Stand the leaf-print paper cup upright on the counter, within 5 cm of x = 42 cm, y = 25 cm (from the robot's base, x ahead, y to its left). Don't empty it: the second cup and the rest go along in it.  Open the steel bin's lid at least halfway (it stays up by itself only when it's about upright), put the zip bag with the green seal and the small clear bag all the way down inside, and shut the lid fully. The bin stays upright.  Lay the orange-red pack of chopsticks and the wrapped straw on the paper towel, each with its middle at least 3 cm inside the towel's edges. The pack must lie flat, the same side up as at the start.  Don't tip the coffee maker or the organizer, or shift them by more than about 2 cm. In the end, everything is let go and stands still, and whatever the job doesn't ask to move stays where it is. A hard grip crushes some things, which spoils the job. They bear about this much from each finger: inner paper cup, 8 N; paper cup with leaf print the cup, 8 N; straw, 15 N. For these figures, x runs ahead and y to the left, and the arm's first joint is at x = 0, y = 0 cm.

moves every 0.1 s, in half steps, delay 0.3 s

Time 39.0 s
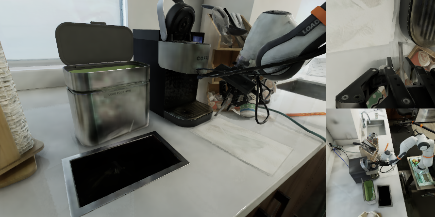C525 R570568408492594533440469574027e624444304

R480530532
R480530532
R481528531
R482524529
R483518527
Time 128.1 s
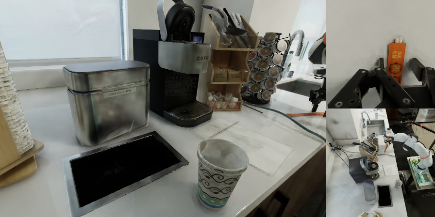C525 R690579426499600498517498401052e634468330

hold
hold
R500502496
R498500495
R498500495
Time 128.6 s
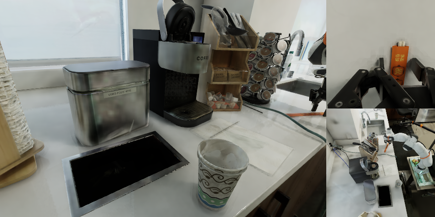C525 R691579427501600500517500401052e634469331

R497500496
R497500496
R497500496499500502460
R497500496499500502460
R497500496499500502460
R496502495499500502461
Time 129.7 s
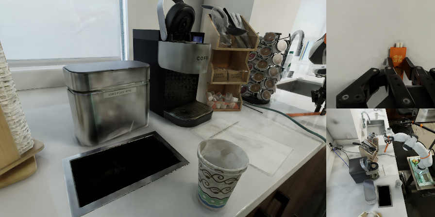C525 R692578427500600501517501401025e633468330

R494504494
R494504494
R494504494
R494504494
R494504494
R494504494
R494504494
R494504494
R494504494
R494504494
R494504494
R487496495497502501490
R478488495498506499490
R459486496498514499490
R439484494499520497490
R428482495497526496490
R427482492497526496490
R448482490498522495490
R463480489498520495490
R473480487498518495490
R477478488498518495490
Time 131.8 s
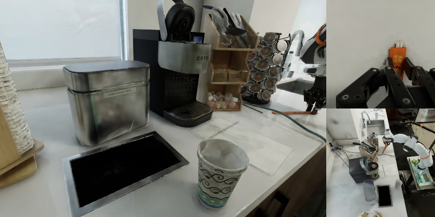C525 R680578428501600500506500400026e629467329

R479478489498516495490
R485478490498514495490
R487482491498512495490
R490486490500510496490
R490490490500510496490
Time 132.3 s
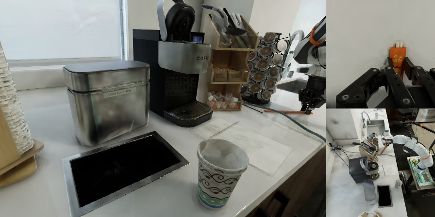C525 R675578428501600500499500400025e626467328

R491492491498510495490
R494492490498508495490
R494492490498506495490
R497492489498506495490
R499492490498506495490
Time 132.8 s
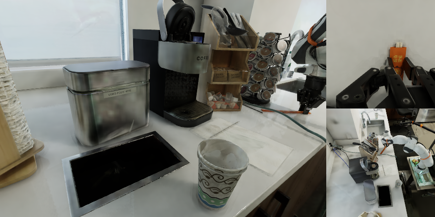C525 R673578428502600500495500400025e625466328

R499492490498506495490
R499492490498506495490
R499492490498504495490
R500492491498504495490
R500492491
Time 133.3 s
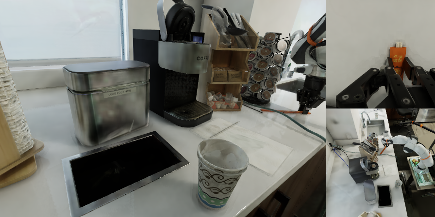C525 R672578428502600500495500400025e624466328

R502492492
R505492496
R505492498
R506494501
R505494503
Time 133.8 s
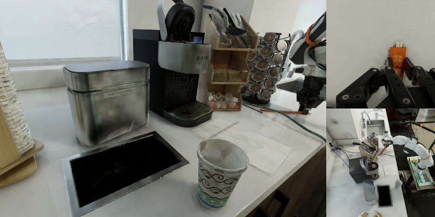C525 R671578427504600498493499400025e623466327

R504494505
R502494505
R500496504
R500498504
hold
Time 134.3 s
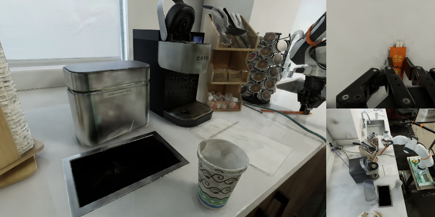C525 R672578426504600498493499400025e623466327

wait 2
R487500502
R475500505
R461500504
R452500504
R446500503500502500490
R447500501
R450500500
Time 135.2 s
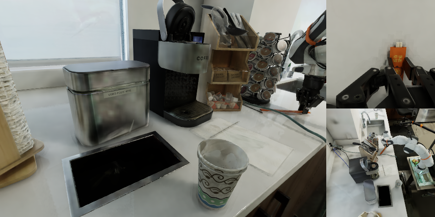C525 R669577427504600499494499400025e622465326

R452500497501504498490
R454500496
R454500496
R467502494
R479502493
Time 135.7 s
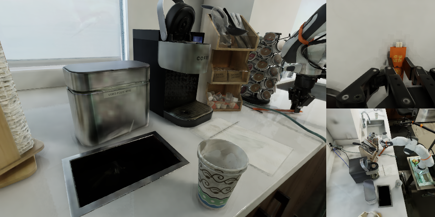C525 R661577428505600499494500400025e619465325

R502502492
R518502492
R541500491
R564498491
R574498490
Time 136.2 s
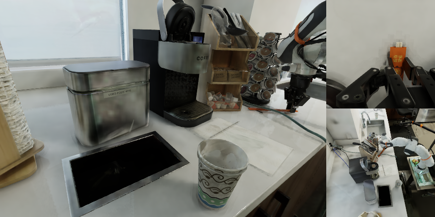C525 R658577428505600499493500400025e618465324

R571498491
R558500493
R534500496
R522500498
R515500501
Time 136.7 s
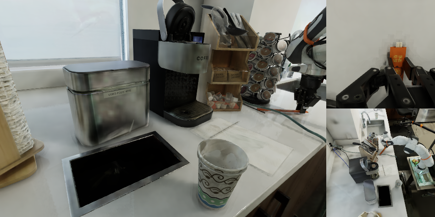C525 R670576427506600499491500400025e622464325

R515500501
R518502501
R520500502
R520500502
R519500503
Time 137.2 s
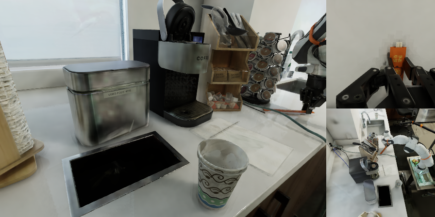C525 R675576426506600499491500400025e624464326

R513500505
R506500506
R501502507
R498502508
R498502508
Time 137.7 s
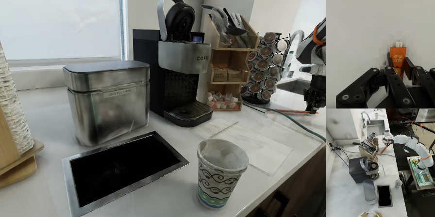C525 R678576425506600499491500400025e625464326

R498502508
R498500508
R499500506
hold
hold
hold
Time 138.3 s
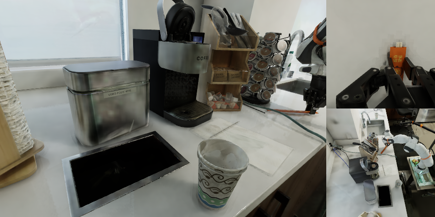C525 R678576426505600500492500400025e626464327

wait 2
R496502498497502496490
R491502500
R487502500498502492490
R484502500498502492490
R479502500499504490490
R478502502499504490490
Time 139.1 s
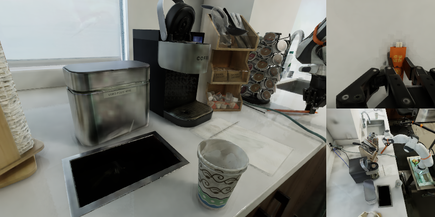C525 R678576426506600499493500400025e626465327

R474504502499504490490
R472504501500504491490
R470504500500506491490
R469504499500506491490
R469504499500506491490
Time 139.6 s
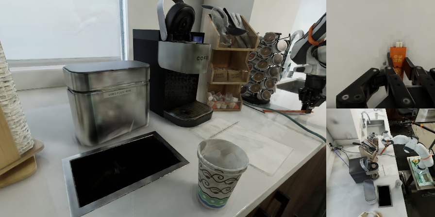C525 R673576427508600498495499400025e624465326

R470504497500506491490
R470504497500506491490
R471506495500506491490
R482506495500506491490
R485506494500506491490
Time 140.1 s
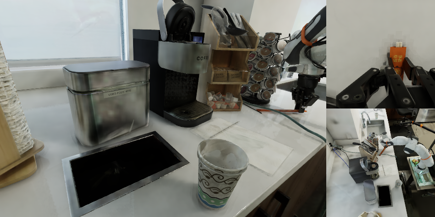C525 R665576428510599498495499400025e621465325

R488506493500506491490
R489506494500506491490
R495506493501506494490
R495506493501506494490
R493506492501506494490
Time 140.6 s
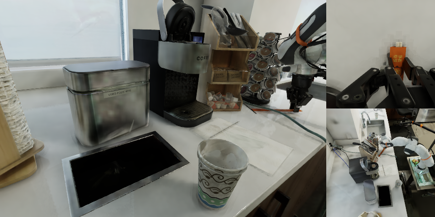C525 R661576428511599498495499400025e619465325

R490506493502506492490
R488506493500506491490
R489506494500506491490
R489506494501504494490
R489508494501504494490
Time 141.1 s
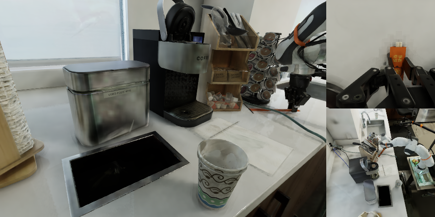C525 R659576428512599498494499400025e618465324

R490508497501504494490
R490508497501504494490
R490508497501504494490
R490508497501504494490
R490508497501504494490
R519506494500504496490
R548506492
R574504490
R598504487501502498490
R607502487
R606502489502502501490
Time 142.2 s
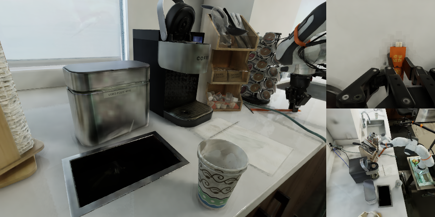C525 R661576428513599498493499400025e618464324

R584498491
R564492496
R538482502
R519470503
R505442498
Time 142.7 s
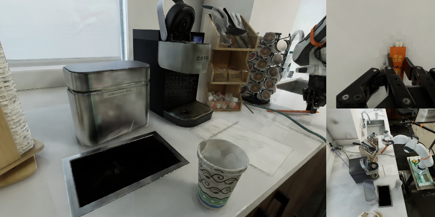C525 R682575425513599497492498400025e625464326

R501414489
R484404471
R465402451497500505490
R438432434497502505490
R418464420497504505490
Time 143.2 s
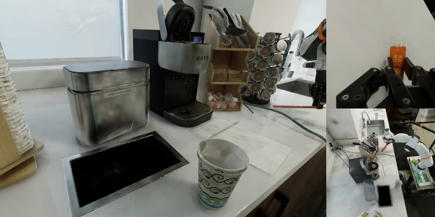C525 R685566426513599500493501400025e627461323

R408488409495506504490
R425502423495506504490
R431504426498506504490
R434502428501506503490
R430500423504506502490
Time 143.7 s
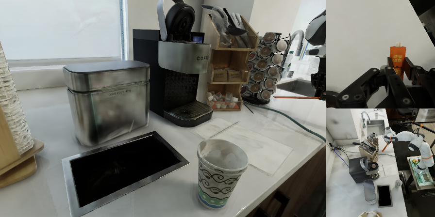C525 R673557418511599498495499400025e626451314

R442498435503506504490
R436498434503506504490
R435498431503506504490
R429498425503506504490
R439500435504506505490
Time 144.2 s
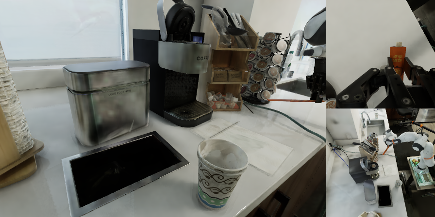C525 R662557409511599497496498400025e626444304

R436502434503506506490
R435504431503506506490
R429506425503506506490
R440506438503506506490
R437508436502506508490
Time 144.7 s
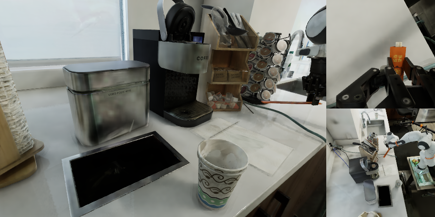C525 R650556400511599498496498400025e629439295

R433510434501506507490
R427512429501506507490
R439512440502506505490
R435514440502506505490
R432516436501506507490
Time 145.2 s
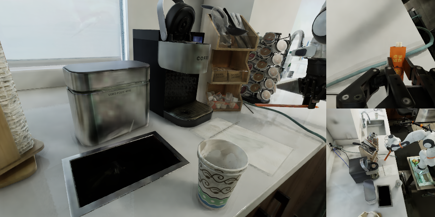C525 R638556391510599498497499400025e635435287

R423518431501506507490
R438518442502506505490
R438520439502506505490
R436522438502508505490
R428524431499508506490
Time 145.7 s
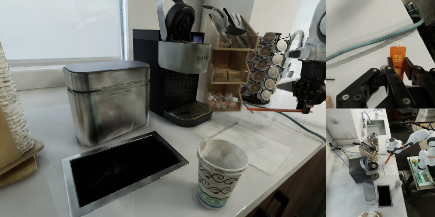C525 R626558382509600499497499400025e641433281

R443522442500508504490
R441522441500506504490
R440524438500506504490
R431526431498506504490
R445524441498506504490
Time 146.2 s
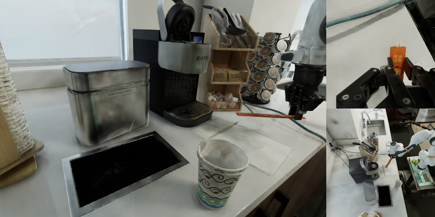C525 R614560374507600500497500400025e643433278

R443528442498506504490
R443532442498508504490
R442534439498508504490
R453548448498508504490
R470556459498508504490
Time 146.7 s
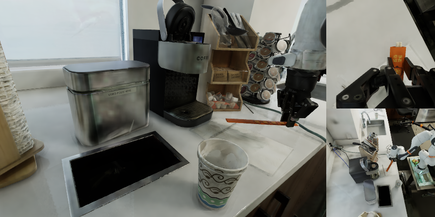C525 R602562366506600500498500400025e643432277

R486562472496508503490
R497562480496510500490
R500552487496508500490
R503546490496508498490
R502542492496506500490
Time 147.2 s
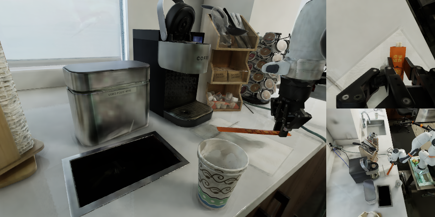C525 R595568360504600501498501400025e641432277

R502542492496506500490
R505542491496506500490
R507544492496506500490
R507544492
R507538492
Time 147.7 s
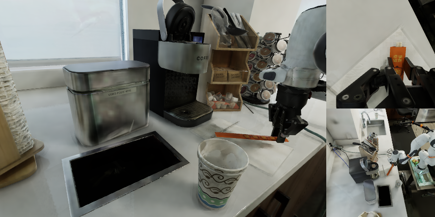C525 R595572359505600501497501400025e637433279

R507532492
R507526492
R507522492
R507518495
R508512498
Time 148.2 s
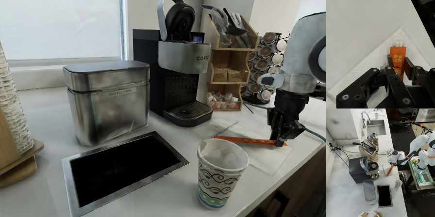C525 R594575359505600500496500400025e634433281

R504506500
hold
hold
hold
hold
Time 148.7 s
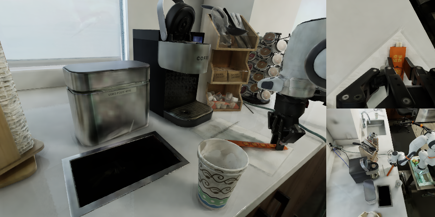C525 R596578358505600499494499400025e632434282

R498498499502500501527
R498496499502500501527
R500492500502502501527
R501486498502504501519
R504450505506518506510
